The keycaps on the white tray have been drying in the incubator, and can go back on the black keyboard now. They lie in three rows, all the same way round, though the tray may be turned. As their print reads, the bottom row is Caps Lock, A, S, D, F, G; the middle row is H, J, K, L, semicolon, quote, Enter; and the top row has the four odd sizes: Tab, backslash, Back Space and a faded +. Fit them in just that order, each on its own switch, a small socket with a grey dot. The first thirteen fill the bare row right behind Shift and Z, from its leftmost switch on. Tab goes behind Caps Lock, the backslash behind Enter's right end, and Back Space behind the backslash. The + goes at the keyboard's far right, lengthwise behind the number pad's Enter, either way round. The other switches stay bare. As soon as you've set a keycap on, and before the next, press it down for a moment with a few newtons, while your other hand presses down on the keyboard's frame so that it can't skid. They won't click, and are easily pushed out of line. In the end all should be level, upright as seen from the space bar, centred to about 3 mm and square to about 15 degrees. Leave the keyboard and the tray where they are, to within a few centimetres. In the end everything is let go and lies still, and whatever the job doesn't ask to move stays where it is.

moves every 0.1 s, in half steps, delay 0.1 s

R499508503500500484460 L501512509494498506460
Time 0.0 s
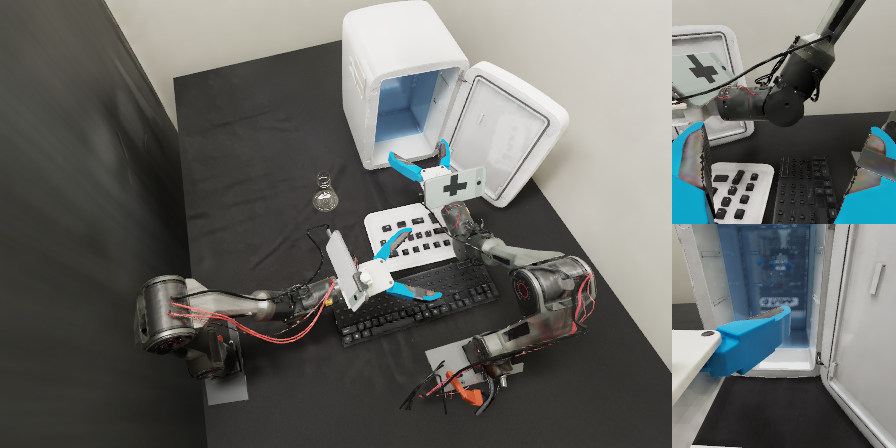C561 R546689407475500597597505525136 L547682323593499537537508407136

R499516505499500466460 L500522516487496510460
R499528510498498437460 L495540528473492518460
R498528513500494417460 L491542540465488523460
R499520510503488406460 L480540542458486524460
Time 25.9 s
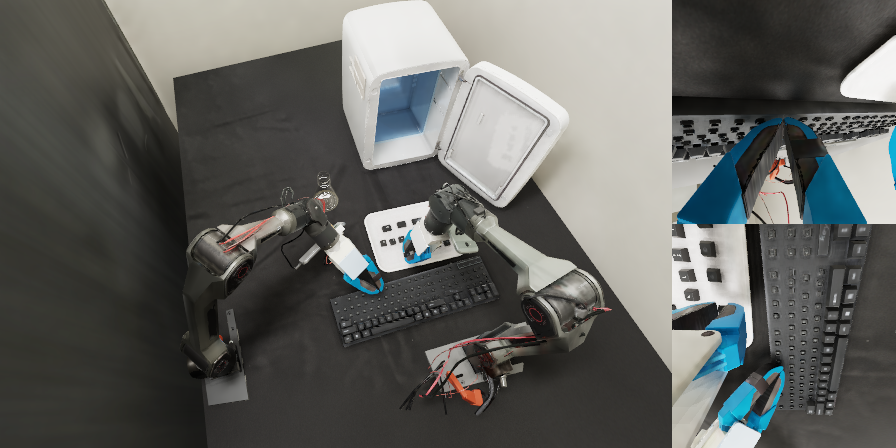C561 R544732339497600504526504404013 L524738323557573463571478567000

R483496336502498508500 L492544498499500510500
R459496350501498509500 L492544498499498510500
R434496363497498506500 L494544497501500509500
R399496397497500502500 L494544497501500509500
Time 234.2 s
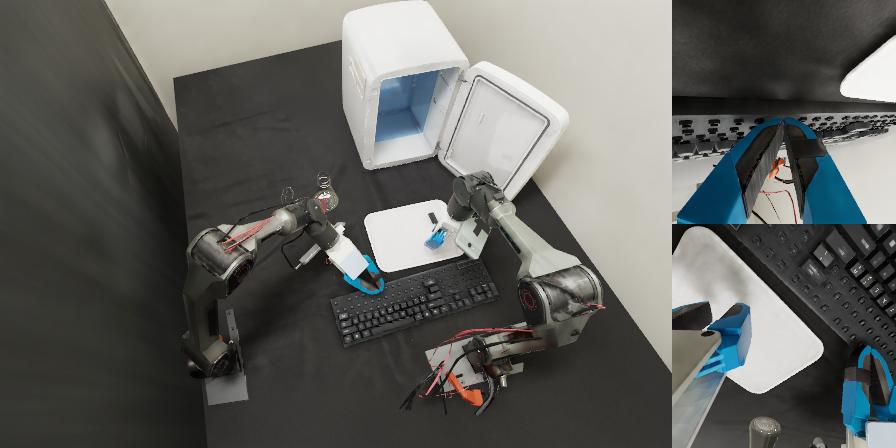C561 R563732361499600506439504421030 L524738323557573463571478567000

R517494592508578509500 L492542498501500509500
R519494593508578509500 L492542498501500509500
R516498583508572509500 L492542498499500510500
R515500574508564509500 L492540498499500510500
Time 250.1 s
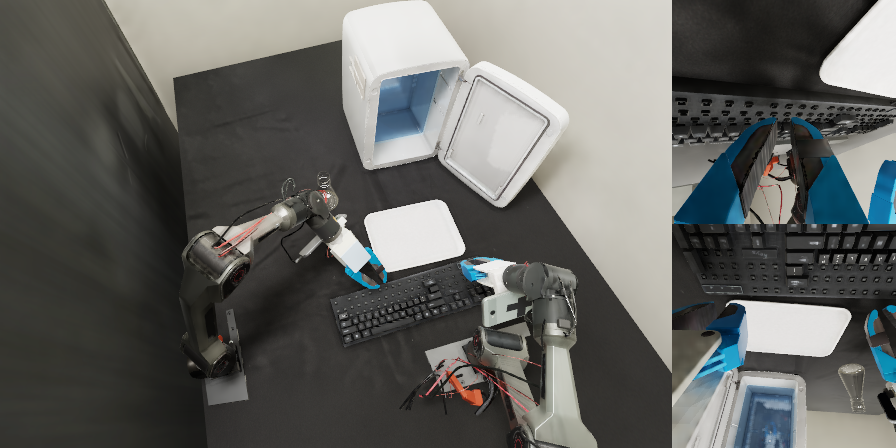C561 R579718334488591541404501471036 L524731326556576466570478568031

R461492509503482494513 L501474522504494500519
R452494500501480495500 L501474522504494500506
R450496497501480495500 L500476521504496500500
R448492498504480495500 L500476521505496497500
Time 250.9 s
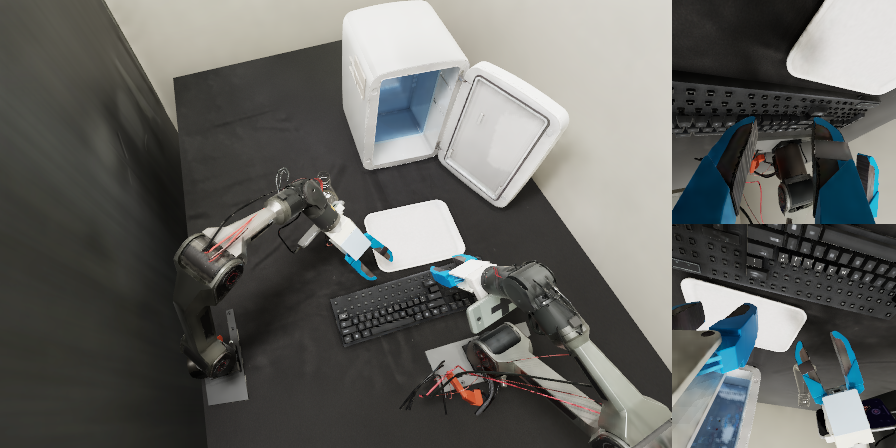C561 R563716331481590539414504449048 L525722334559577474566473570049

R497498511 L500492507
R502498511
R502498511
R503498512
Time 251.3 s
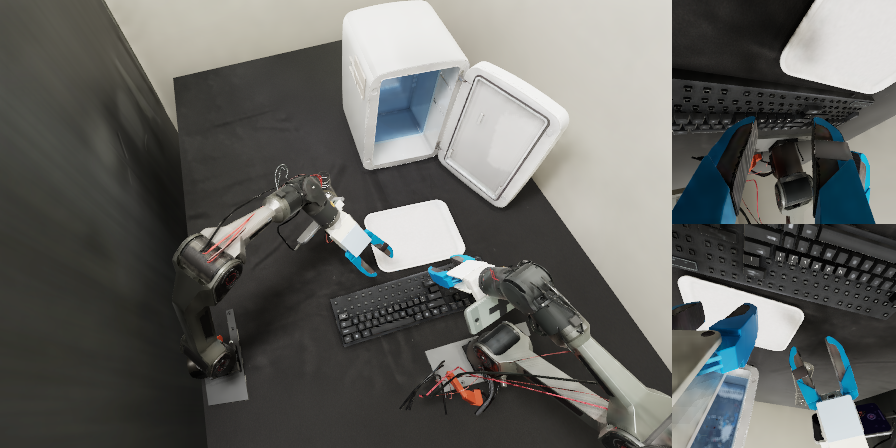C561 R563716331482590539414505449048 L525721335559577474566473570049

R502498511
R501498509
R500498507
R500498504
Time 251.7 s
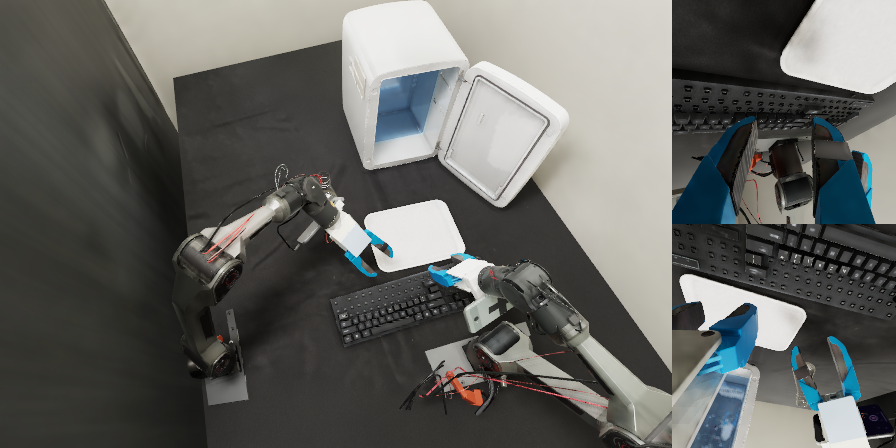C561 R563716332483590540414506449048 L525721335559577474566473570049

hold
hold
hold
hold
R483504494498486497460 L499496514503496498500
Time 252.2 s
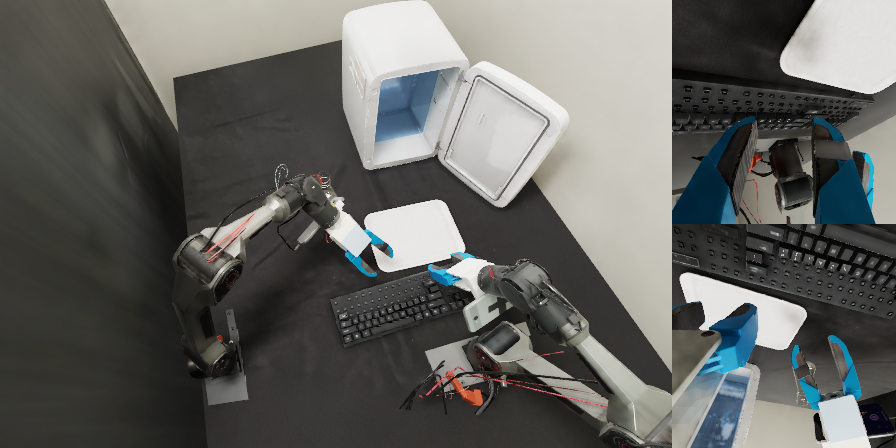C561 R563715332482590540414506449048 L525721335559577474566473570049

R468508489497476495460 L496492530506494499500
R439514475494454490466 L497488543508494498500
R419518464490440487485 L497484550510492497500
R409520451489430485500 L497486550508492498500
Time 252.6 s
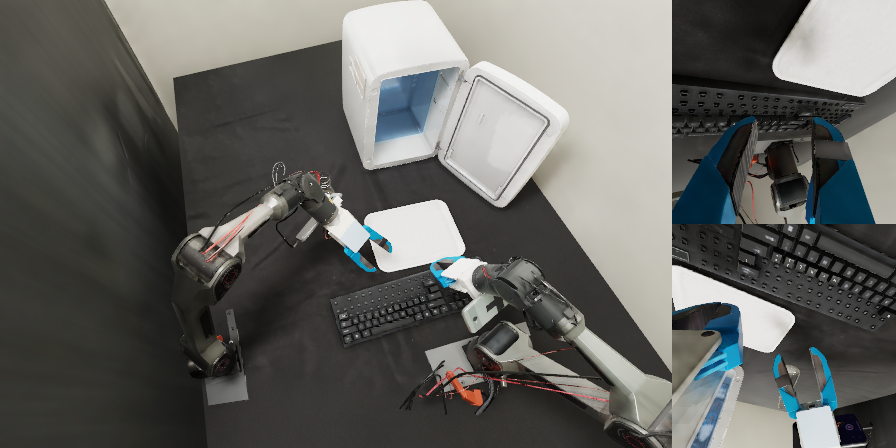C561 R556717330481592534426509433000 L524719340560577479564470571049

R407520443489428485500 L496490549506492499500
R411522431491426484500 L497496534504496500500
R416524426491426484500 L498506517
R420524422491428484500 L499512503
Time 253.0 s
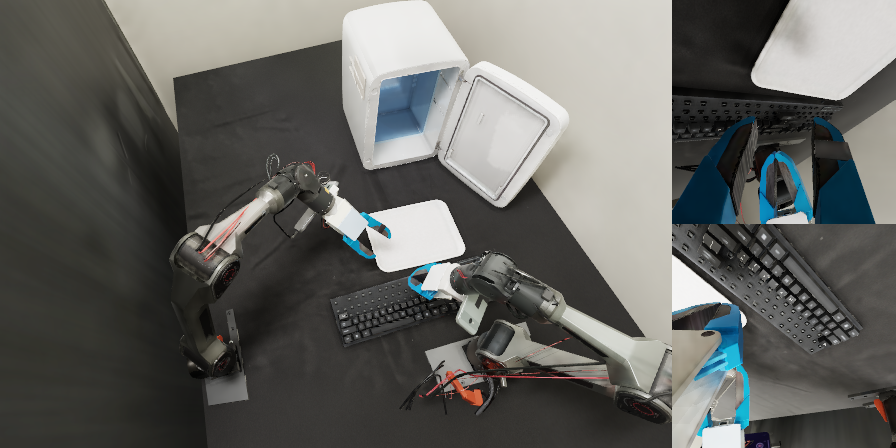C561 R541721321479595521461511408000 L524716346562577484561466572049

R423524420491428484500 L501514497
R408522438492428482500 L501512497
R393520458494428478500 L501510497
R379532475493434476500 L501506497
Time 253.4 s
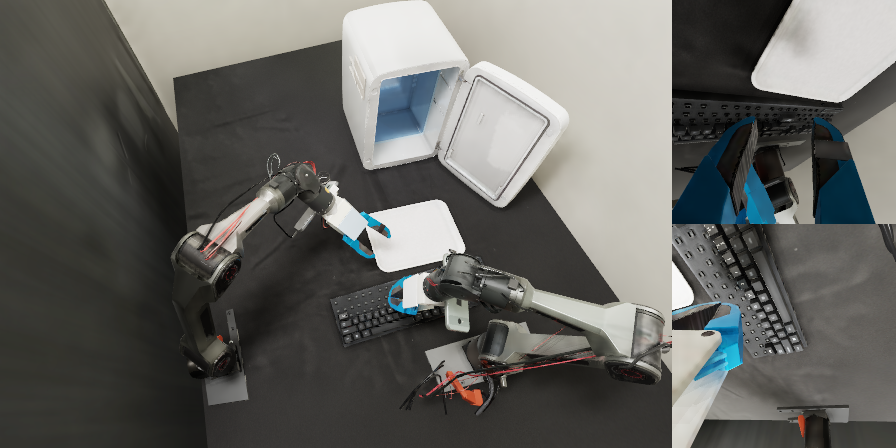C561 R527725312485598509502509400000 L524717346562577483561467572049

R375548480492440475500
R409544483492462482500
R443538485492480486500
R479522484493494492500
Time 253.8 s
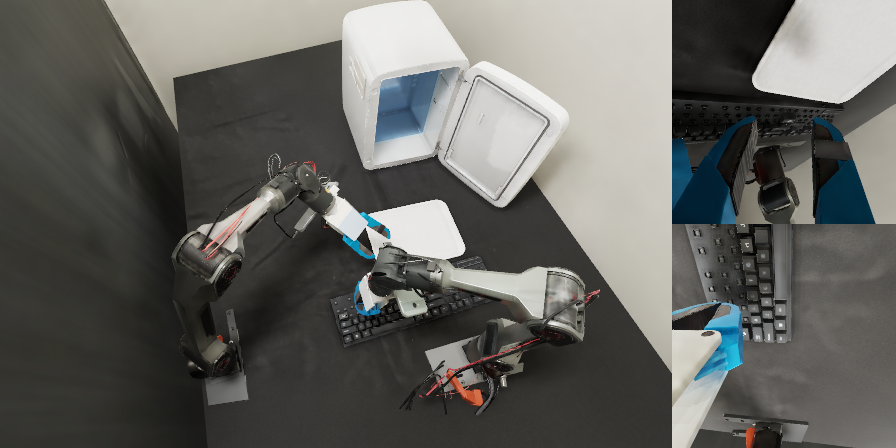C561 R509733311495600503529504404000 L524718346561577483561467572049

R496510486495498496500
R505502488
R505500488
R505500488
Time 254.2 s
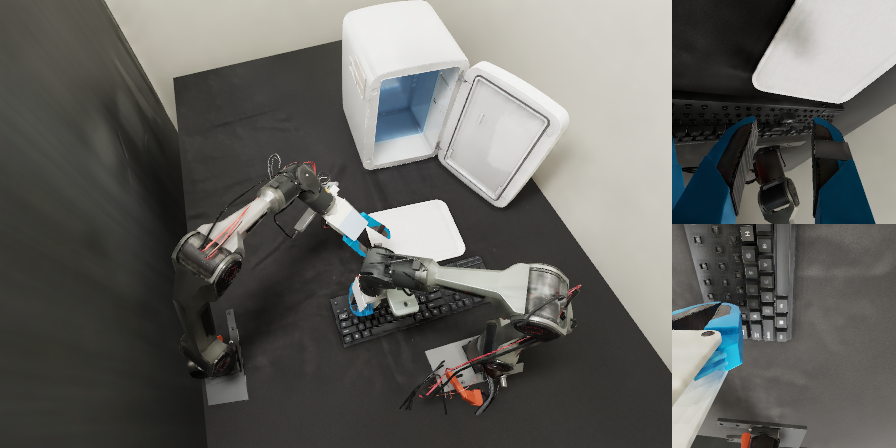C561 R508734311496600502529503404000 L524718346561577483561467572049

R506500487
R503500489
R502500492
R504500495
R503500498
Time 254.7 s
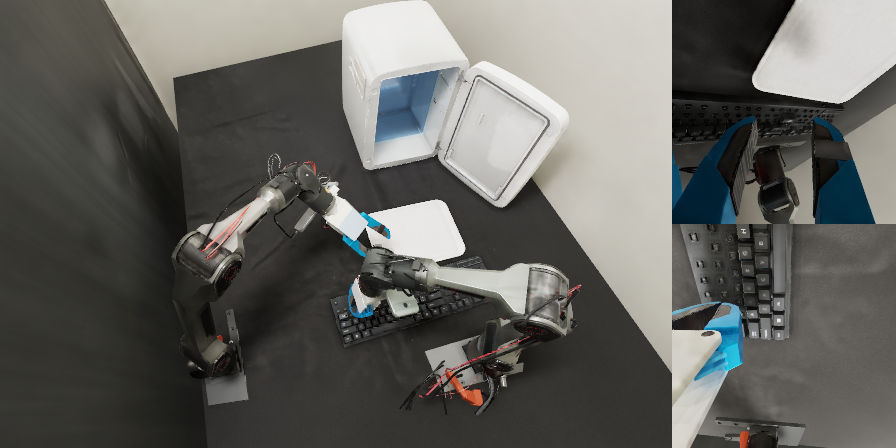C561 R508734310496600501529502404000 L524718346561577483561467572049

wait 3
R500506500
R499514498
R499518498
R501524497
R502522499
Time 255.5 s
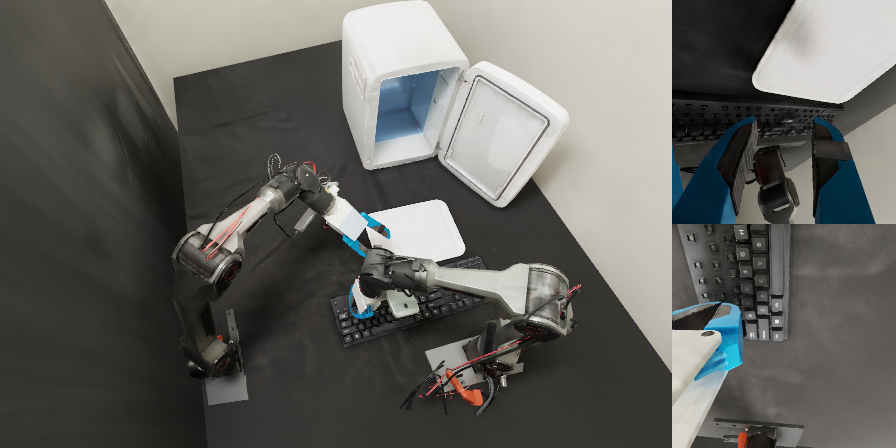C561 R508735310497600501530502405000 L524718346561577483561467572049

R501522497
R499522498
R499520498
R500516500
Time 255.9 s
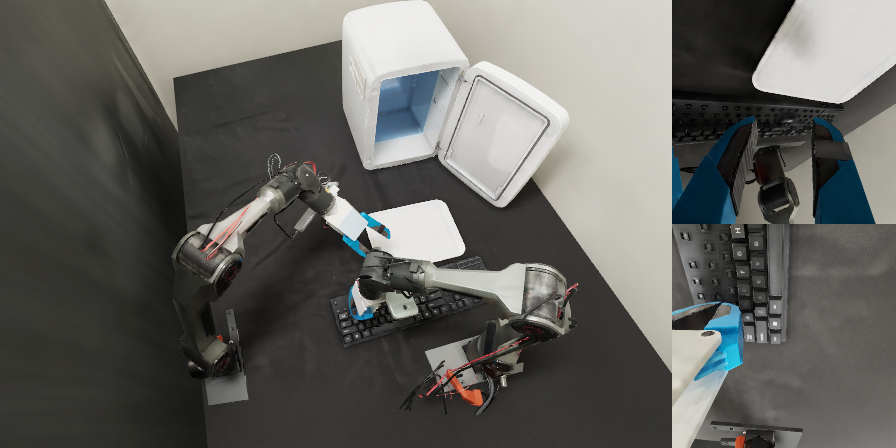C561 R508737309497600501530502405000 L524718346561577483561467572049

R502512499
R502510499
R502510499
R503508501
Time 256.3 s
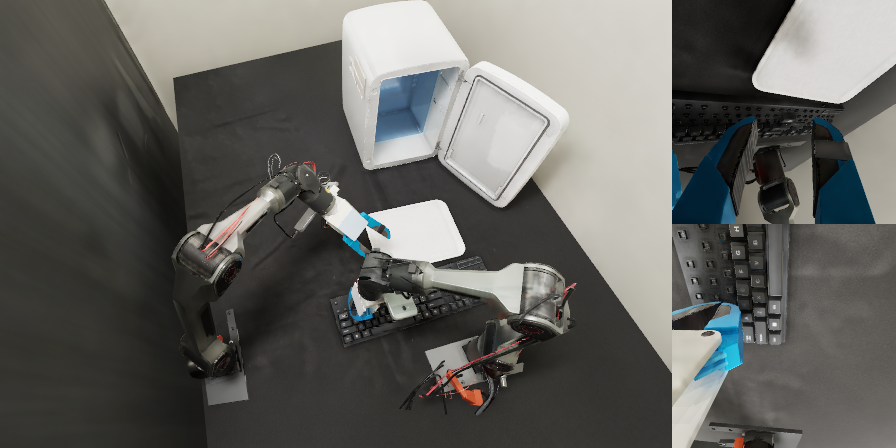C561 R508738309497600501530502405000 L524718346561577483561467572049

R503504501
hold
hold
hold
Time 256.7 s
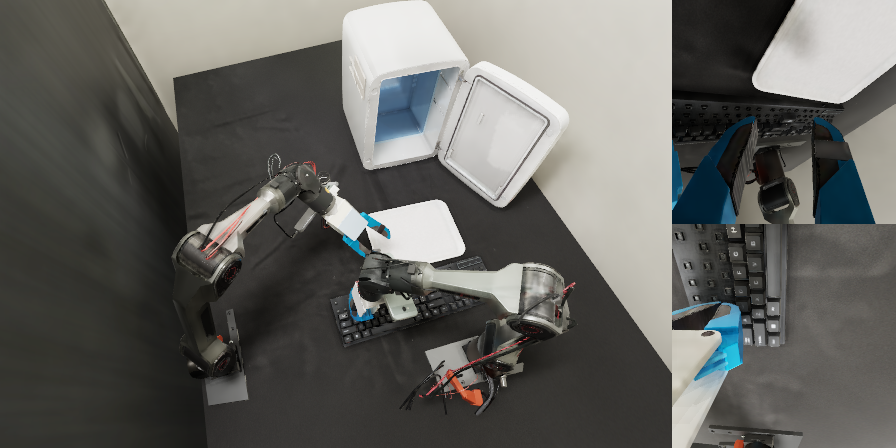C561 R508738309497600501530502405000 L524718346561577483561467572049

hold
R496500500
R490500499
R489500497
R485498497
R486496499
R487494501
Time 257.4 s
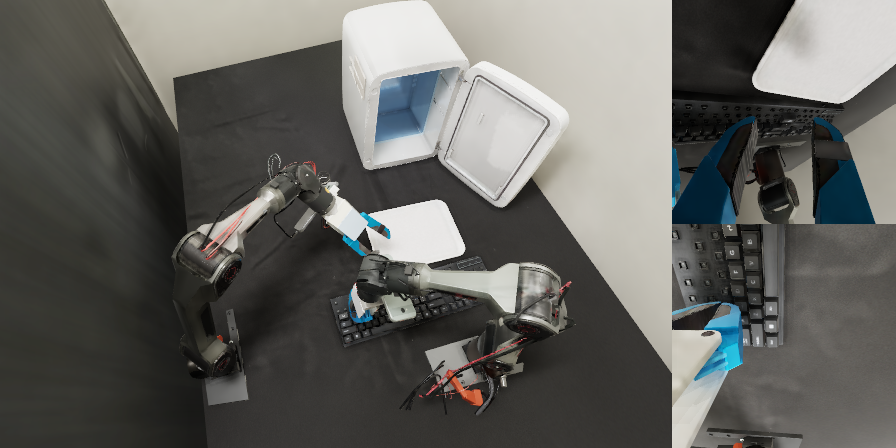C561 R507739308498600501529501404000 L524718346561577483561467572049

R489494502
R489492502
R489492502
R489494502
R494494501
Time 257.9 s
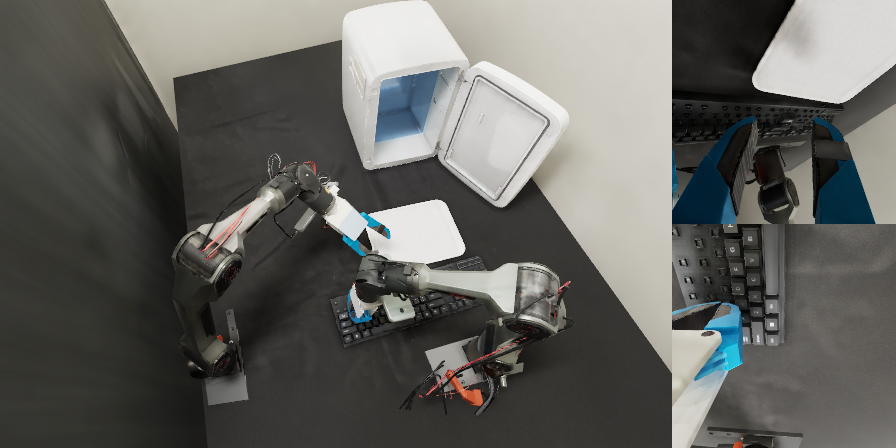C561 R507739308497600501530501404000 L524718346561577483561467572049

R496496500
hold
hold
hold
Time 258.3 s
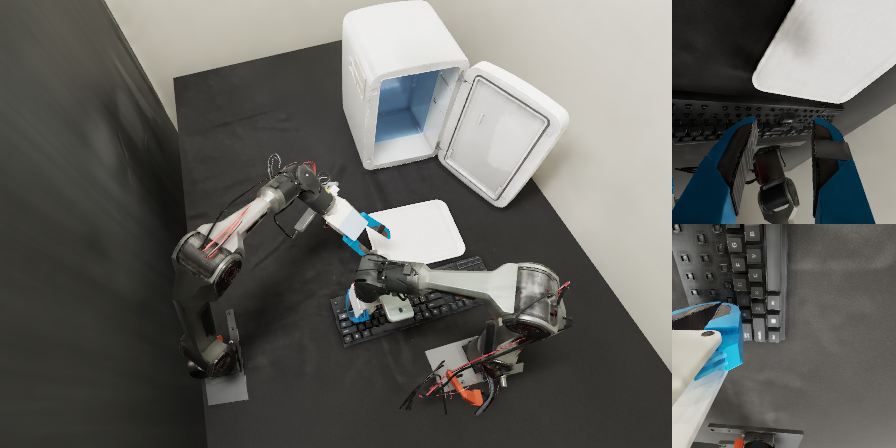C561 R506739309497600501530502405000 L524718346561577483561467572049

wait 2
R505494501
R509488504
R507472508
R505458509
R498454524503500505500
R495458535505500509500
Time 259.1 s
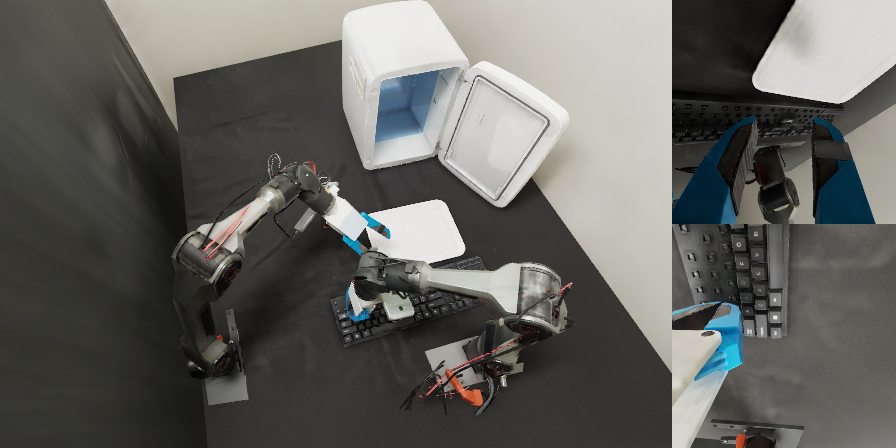C561 R505734310496600501529502404000 L524718346561577483561467572049

R492462542504500511500
R490462543504500511500
R495472531505498509500
R498482517503498505500
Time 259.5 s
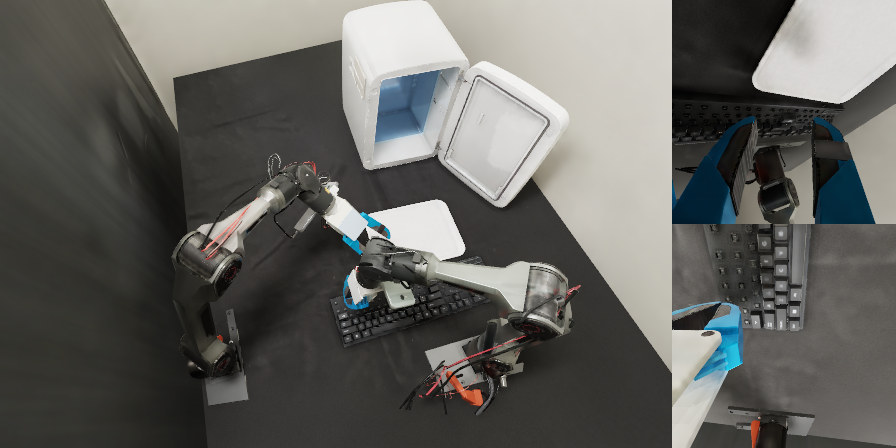C561 R504729316491600504529506404000 L524718346561577483561467572049

R501490506
R503494505
R503494505
R503494505
R504494502
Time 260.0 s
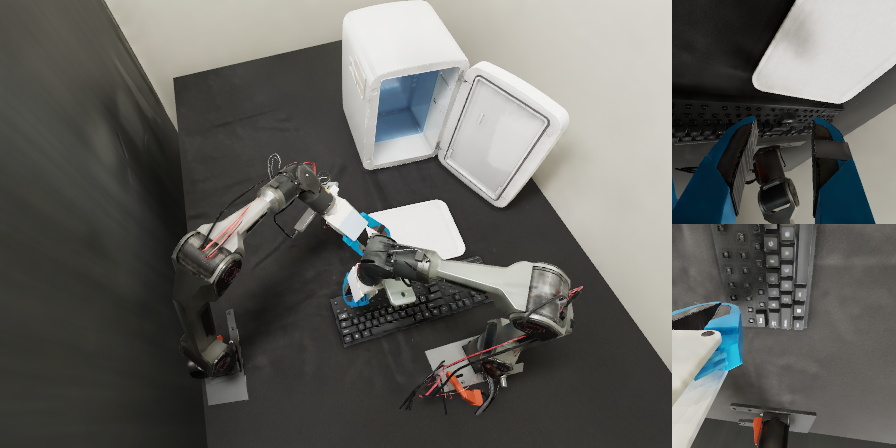C561 R504729316490599504529507405000 L524718346561577483561467572049

R501496502
R501498502
hold
hold
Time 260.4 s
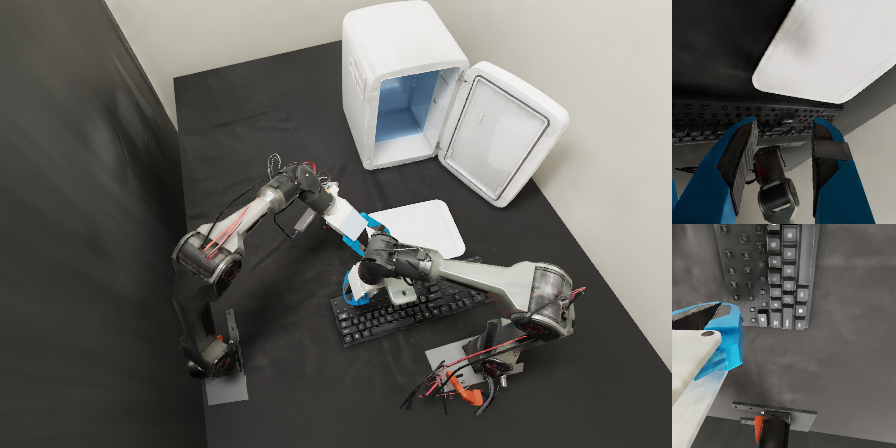C561 R504728317490599504529507405000 L524718346561577483561467572049

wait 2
R498486489500500504540
R498472480503500510540
R498464473503500512538
R502466467503500512519
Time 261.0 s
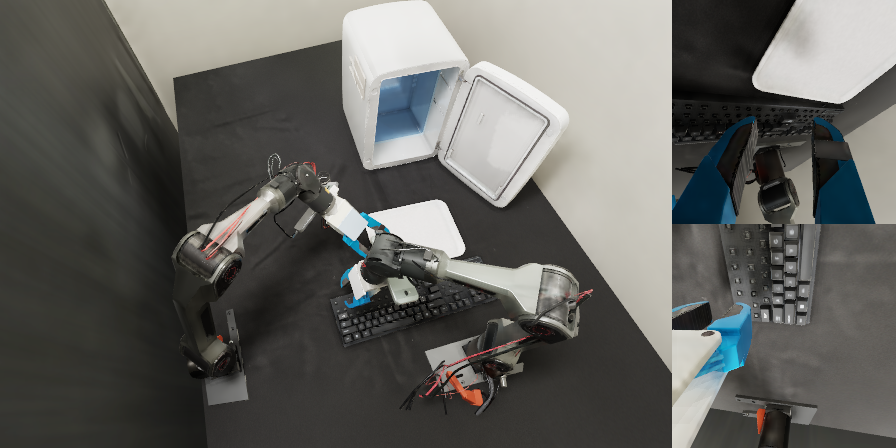C561 R503723316485599506529510405043 L524718346561577483561467572049

R503470466502502511506
R502472464502502511500
R502484476501502506500
R504498486
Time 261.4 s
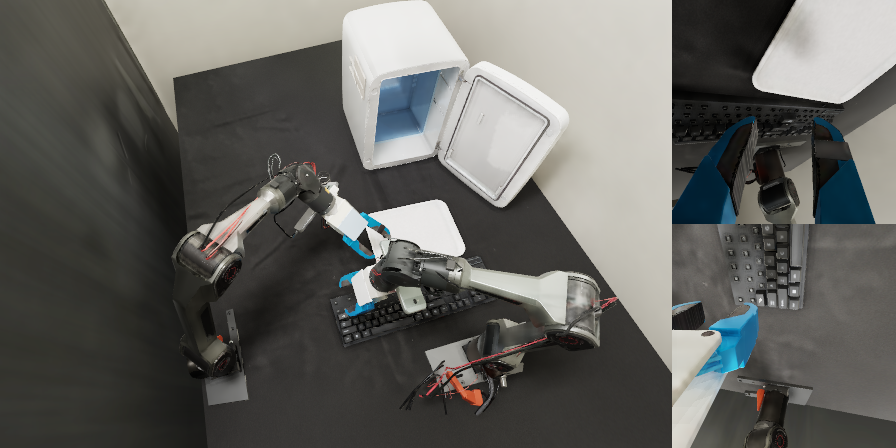C561 R502717311477597507528514405049 L524718346561577483561467572049

R506508494
R507510496
R505510497
R505508497
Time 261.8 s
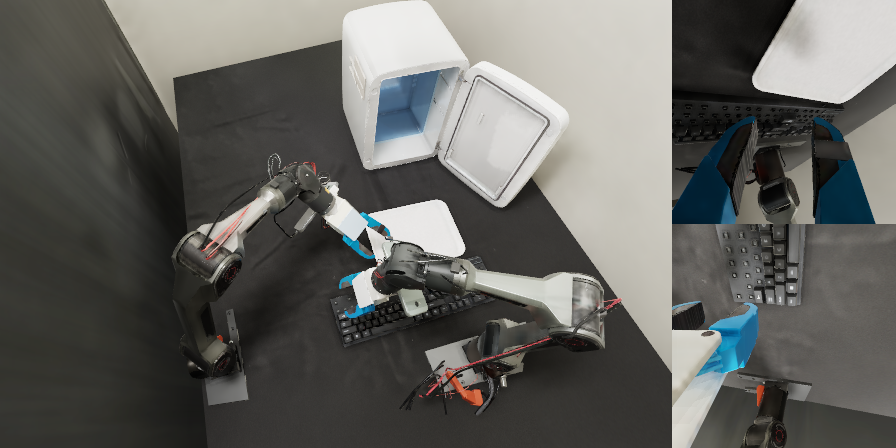C561 R503717310477597507528513405049 L524718346561577483561467572049

R503506498
hold
hold
hold
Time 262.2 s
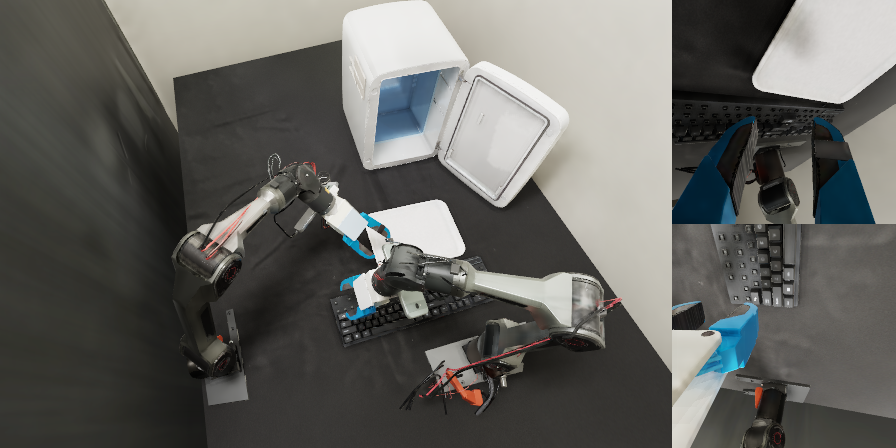C561 R503718309478597507528513405049 L524718346561577483561467572049

hold
hold
hold
hold
